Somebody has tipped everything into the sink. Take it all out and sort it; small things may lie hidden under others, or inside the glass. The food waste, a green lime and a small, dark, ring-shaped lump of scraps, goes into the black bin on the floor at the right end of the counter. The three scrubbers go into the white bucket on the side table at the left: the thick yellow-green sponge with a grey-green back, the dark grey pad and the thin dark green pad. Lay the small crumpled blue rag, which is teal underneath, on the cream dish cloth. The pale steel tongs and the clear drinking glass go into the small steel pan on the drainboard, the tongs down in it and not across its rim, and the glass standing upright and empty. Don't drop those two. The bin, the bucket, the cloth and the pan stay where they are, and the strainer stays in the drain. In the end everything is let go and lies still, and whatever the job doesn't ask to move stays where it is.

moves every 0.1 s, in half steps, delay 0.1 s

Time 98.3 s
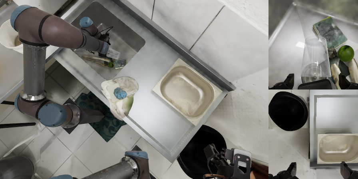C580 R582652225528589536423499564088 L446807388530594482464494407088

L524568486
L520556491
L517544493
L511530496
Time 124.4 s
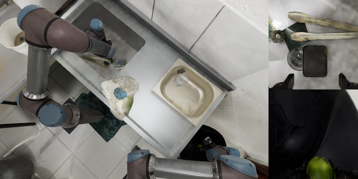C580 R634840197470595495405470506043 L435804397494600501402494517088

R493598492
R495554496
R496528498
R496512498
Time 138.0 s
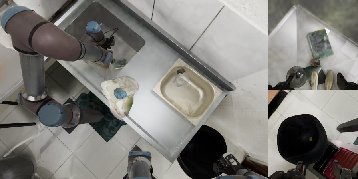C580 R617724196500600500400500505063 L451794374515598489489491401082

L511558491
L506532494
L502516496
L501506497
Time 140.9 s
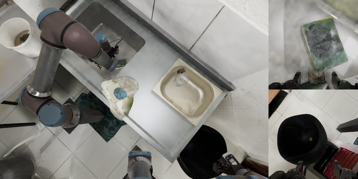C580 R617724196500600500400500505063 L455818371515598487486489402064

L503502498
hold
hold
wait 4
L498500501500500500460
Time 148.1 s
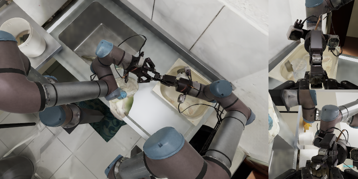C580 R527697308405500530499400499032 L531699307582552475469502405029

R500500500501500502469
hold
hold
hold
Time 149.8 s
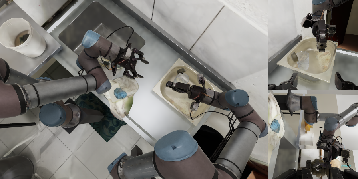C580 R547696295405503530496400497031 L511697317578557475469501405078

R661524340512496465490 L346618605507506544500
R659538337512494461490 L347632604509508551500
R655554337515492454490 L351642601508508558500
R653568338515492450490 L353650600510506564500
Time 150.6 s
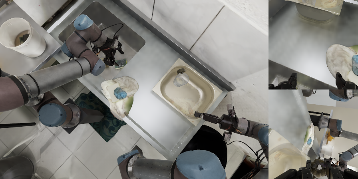C580 R585710257410535526460410483031 L476731342541588478467492406078

R626640359519476438490 L363666594513502574500
R620650365519474438490 L365666593512502572500
R612662371519470438490 L367668594514502568500
R606670377519468438490 L369670593514502564500
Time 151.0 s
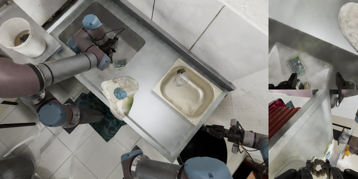C580 R600727241420556521440425471031 L460752353512598482469487406078

R597682385517466439490 L371672592513500557500
R592688392516464440490 L375674592514500552500
R585696399515462443490 L378674588511500542500
R577700406513460446490 L383676585510500536500
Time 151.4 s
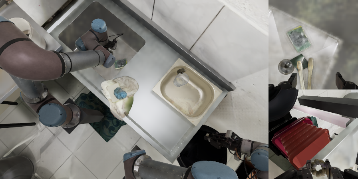C580 R612750227434573516429445457031 L444772364488598488472485405078

R569706413512460449490 L400664566508500525500
R564710419511460452490 L417652549506500518500
R557714427509462455490 L440630528503500510500
R551716433508462458490 L457610514
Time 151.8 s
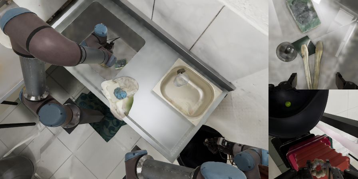C580 R621775217449585510427463442031 L432792371477597490474484405078

R545718439506464462490 L474576506
R539722444505466465490 L486548504
R533724450503468470490 L492526502
R528726456502470476490 L498514504
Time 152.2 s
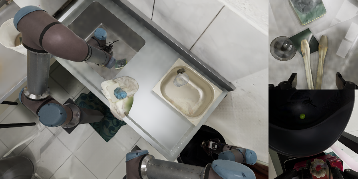C580 R627801210462592506432476431031 L429801372476597490474484405078

R520728463502476480490 L499506503
R516728468503480485490 L500504504
R509712476501484490490
R503696482501488495490
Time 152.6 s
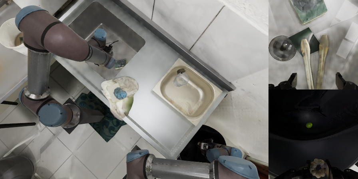C580 R630828206469595503437483424031 L429802372477597491474484405078

R500674488501492497490
R498656492
R497614495
R497574495
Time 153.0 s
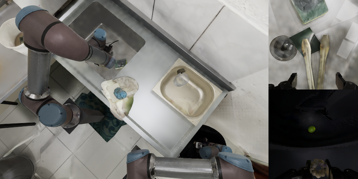C580 R630849205471596503440484422031 L429802373477597491474485405078

R496542498
R498520497
R499510498
R499506498
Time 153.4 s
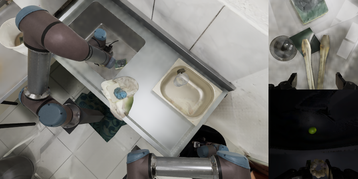C580 R630854205471596503440484422031 L429802373477597491474485405078

hold
hold
hold
hold
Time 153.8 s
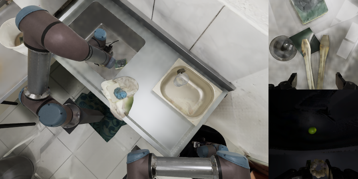C580 R630854204470596503440483422031 L429802372477597491474485405078

hold
R500532500 L494524497498500497500
R500566500 L487550494496498493500
R500616500 L482572492495498491500
R500656500 L478586490495498491500
R498686501 L481582491497498495500
R498704501 L483574491
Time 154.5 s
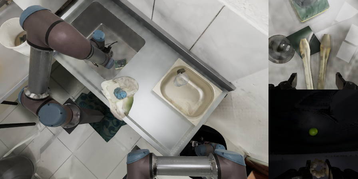C580 R630869204470596503440483422031 L427810371480597489474484405078

R497706499 L486560492
R497702499 L488550495
R497676499 L491534496
R496652500 L495522499
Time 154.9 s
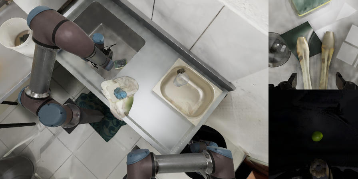C580 R630893204471596503440484422031 L425817371481597488475483405078

R496618500 L497514499
R497592499 L497508499
R498562501 L498506501
R498538501 L498504501
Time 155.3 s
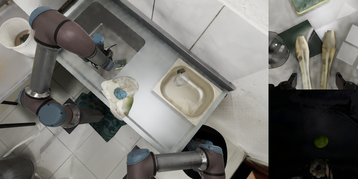C580 R630907204471596503440484422031 L425818370481597488475483405078

R498520501
R498510501
R498504501
hold
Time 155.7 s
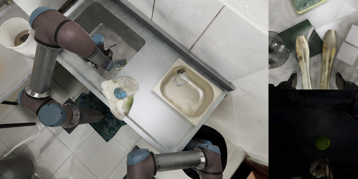C580 R629910204471596503440484422031 L425818371481597488475483405078

hold
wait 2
R500500500500500500518 L502500499500500500460
R500500500500500500518 L502500499500500500460
R500500500500500500518 L502500499500500500460
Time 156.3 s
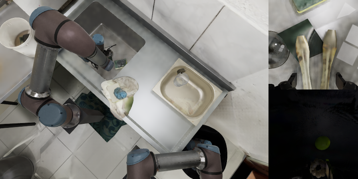C580 R629910204471596503440483422031 L425818371481597488475483405078

R500500500500500500518
R500500500500500500518 L500500500500500500460
L499500498500500500460
L499500498500500500460
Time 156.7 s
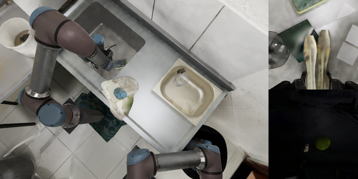C580 R629910204471596503440483422049 L425818371481597488475483405040

L499500498500500500460
L499500498500500500460
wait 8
R500466500 L501472502
R500432500 L504446502
R503380501 L512396505
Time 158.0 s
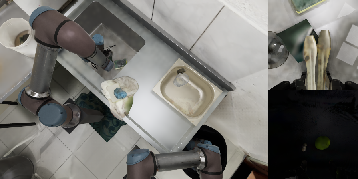C580 R628908204470595502440483422049 L425817370481597488475483405040

R507340500 L520354507
R504312500 L542322505
R504294500 L559302502
R504284500 L586296496499500498490
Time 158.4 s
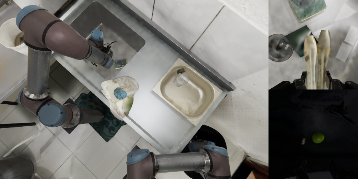C580 R629889204470595502440483422049 L428800371481597488475483405040

R503280501 L607296488
R503294501 L628304481
R500310500 L643312474498500497490
R500336500 L655324464
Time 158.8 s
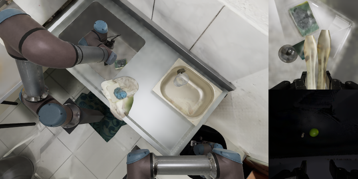C580 R629864204470595502440483422049 L441776370481597488475483405040

R500356500 L665332457
R500352500 L673342447500498496490
R502340499 L679350441
R502326499 L683360432500498496490
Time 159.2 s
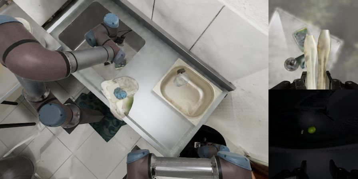C580 R629844204470595502440483422049 L464754363483598487475483405040

R502316499 L687366427
R502332499 L689376419500498496490
R500350500 L691382414
R500394500 L693390405501498495490
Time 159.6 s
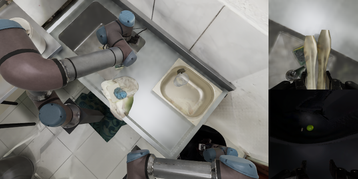C580 R629825204470595502440483422049 L484741356484598487475483405040

R500430500 L694396400
R500460500 L693404394
R502480499 L693410387
R502488499 L692420380503498498490
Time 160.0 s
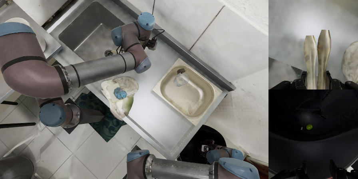C580 R629818204470595502440483422049 L507729344486598487475484404040

R503494501 L692426376
R503496501 L691434371
L689440368504498500490
L689450364
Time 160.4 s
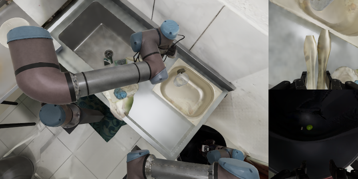C580 R629817204470595503440483422049 L530720329486598488476485404040

L689456359
L687468356503498501490
L686478351
L685496352504500502490
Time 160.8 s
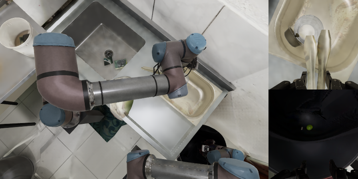C580 R629817204470596503440483422049 L553715312486598490477487404040

L685512352
L666540372
L649566390
L610608424
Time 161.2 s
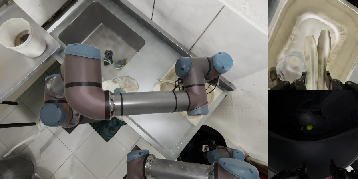C580 R630817204471596503440484422049 L575718295485598491477488404040

L578642452
L548656474
L528658488
L513638495
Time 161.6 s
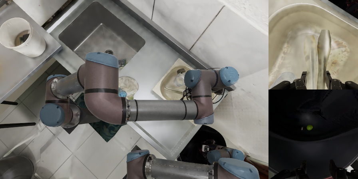C580 R630817204471596503440484422049 L584734290485598491477488404040

L505616497
L502588499
L500568500
L500544500
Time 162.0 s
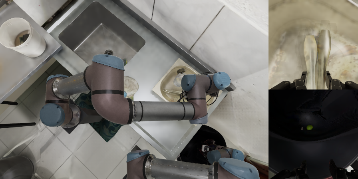C580 R630817204471596503440483422049 L584747290485598491477488404040

L500528500
L500516500
L500508500
L500504500
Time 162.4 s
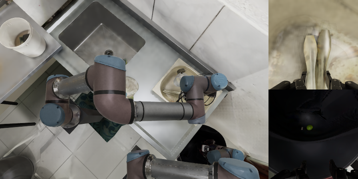C580 R630817204471596503440483422049 L584750290485598491477488404040

hold
hold
hold
L500498500500498500532
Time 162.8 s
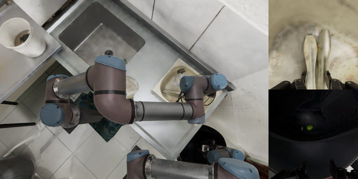C580 R630817204471596503440483422049 L584751289485598491477488404040

L500498500500498500532
L500498500500498500532
L500498500500500500532
L500498500500500500531
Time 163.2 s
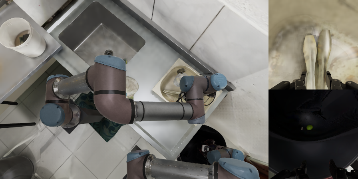C580 R630817204471596502440483422049 L584751289485598491477488403058

L500498500500500500514
hold
hold
L501460502500500500516
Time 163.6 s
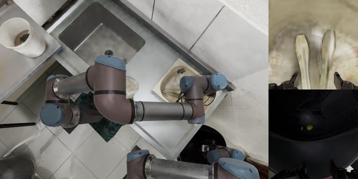C580 R630817204470596502440483422049 L584751289485598491477488403072

L501424502500500500516
L503380501500500500516
L501350502500500500516
L494354506500500500507
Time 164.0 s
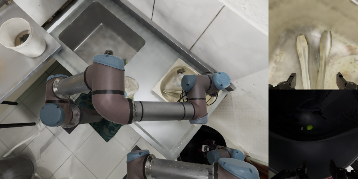C580 R630817204470596502440483422049 L584739289485598491477488403088

L485366511
L452382533
L420392554
L383404581500496500500
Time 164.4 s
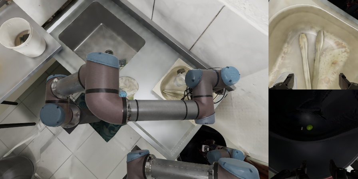C580 R630817204470596502440483422049 L580723293485598491477487403088

L353414600500494500500
L330430614500490500500
L318442621501486502500
L309460626503484501500
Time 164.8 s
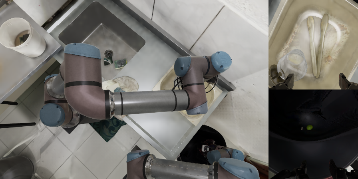C580 R630817204470596502440483422049 L564715304485598490480487403088

L306474628503482501500
L303492627503480501500
L302506628503478501500
L302524625502476499500
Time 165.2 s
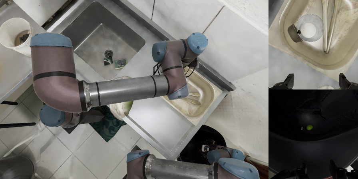C580 R630817204470596503440483422049 L540712319485598490488488401088

L302538625502474499500
L305554622502472496500
L306568621502472496500
L311582616503470494500
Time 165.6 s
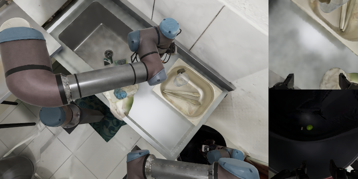C580 R630817204470596503440483422049 L517717334487599489499489401088

L316594613503470494500
L320610608503470494500
L324620603502470492500
L331634599502472492500
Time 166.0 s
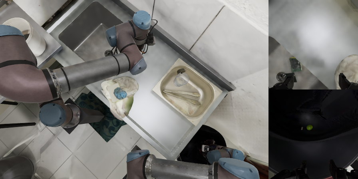C580 R630817204470596503440483422049 L495729348491599489512490401088

L337642593502472492500
L343656588502472492500
L350664584502474492500
L356674578503476494500
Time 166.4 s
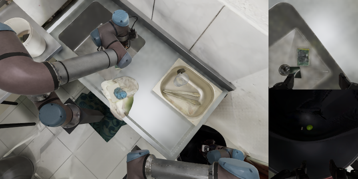C580 R630817204470596503440483422049 L476746360496599489523490403088

L362680574501478495500
L370688567501480495500
L376694561500482496500
L388698554501486497500
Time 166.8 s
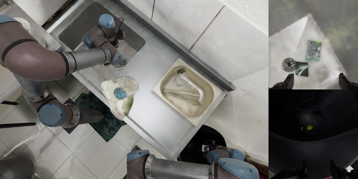C580 R630817204470596503440483422049 L460767369500599490531490406088

L397698546501488497500
L419680531500492500500
L438662520
L460634507
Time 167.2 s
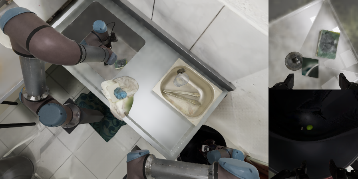C580 R630817204470596503440483422049 L449790374501599490536490407088

L478614502
L487580498
L494552497
L496530498
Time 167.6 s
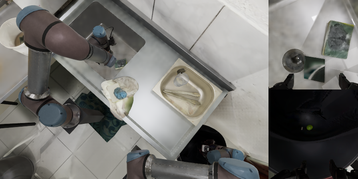C580 R630817204470596503440483422049 L446802375501599490536490407088

L497516499
L497508499
hold
hold
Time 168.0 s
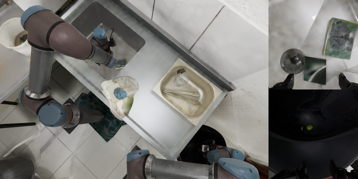C580 R630817204470596503440483422049 L446805374501599490536490407088

L500494500
L500494500
L500494500
L500494500
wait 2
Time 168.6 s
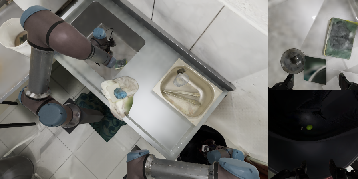C580 R630817204470596503440483422049 L446804374501599490536490407088

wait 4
L484516493497502506500
L469532486495504515500
L467560480495504515500
L472584479496504514500
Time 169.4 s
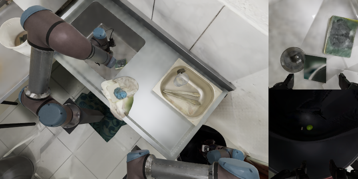C580 R630817204470596503440483422049 L444806374497599489536490407088

L480588482498502508500
L487586487
L492572491
L495560491
